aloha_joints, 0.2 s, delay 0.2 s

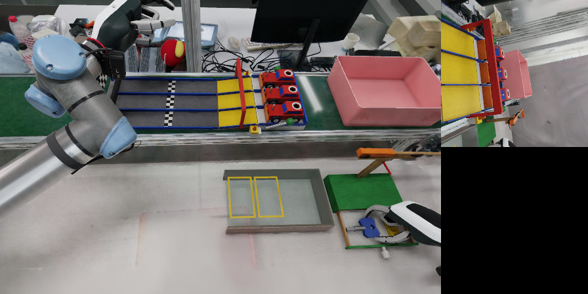R joints -2 -128 116 -175 -29 -60, 334 -591 31, -7 64 -76, 100 6 -4, 64, tips -19 100 199, -16 177 199, -17 126 121, -38 126 106, -58 118 91. L joints -52 -143 -85 27 69 24, 811 42 466, 5 -99 15, 100 5 0, 50, tips 6 103 197, 3 167 198, 8 123 121, 30 123 107, 51 116 93. Camera 183 -26 823, 52 -8 -85, -7 -100 5
[-0.901, -2.504, -1.490, 0.466, 1.206, 0.419, 0.52, 0.006, 0.103, 0.197, 0.003, 0.167, 0.198, 0.008, 0.123, 0.121, 0.030, 0.123, 0.107, 0.051, 0.116, 0.093, -0.035, -2.236, 2.018, -3.051, -0.504, -1.054, 0.67, -0.019, 0.100, 0.199, -0.016, 0.177, 0.199, -0.017, 0.126, 0.121, -0.038, 0.126, 0.106, -0.058, 0.118, 0.091]

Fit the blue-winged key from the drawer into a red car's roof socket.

[-0.901, -2.504, -1.490, 0.466, 1.206, 0.419, 0.61, 0.006, 0.104, 0.197, 0.003, 0.167, 0.198, 0.008, 0.123, 0.121, 0.030, 0.123, 0.107, 0.051, 0.116, 0.093, -0.273, -2.373, 2.123, -2.754, -0.163, -1.454, 0.16, -0.019, 0.100, 0.200, -0.016, 0.177, 0.199, -0.017, 0.126, 0.121, -0.038, 0.126, 0.106, -0.058, 0.118, 0.091]
